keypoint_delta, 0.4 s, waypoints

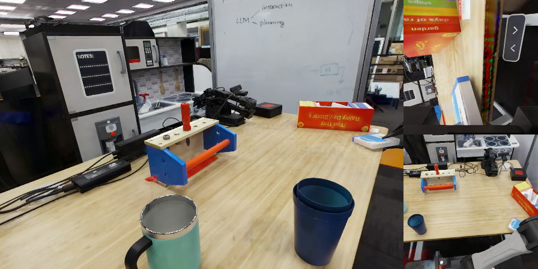R 615 324 684, -70 47 54, 35 88 -32, 32. Camera 342, -2 36 93, 100 5 0

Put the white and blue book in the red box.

R502461503515530491494474513
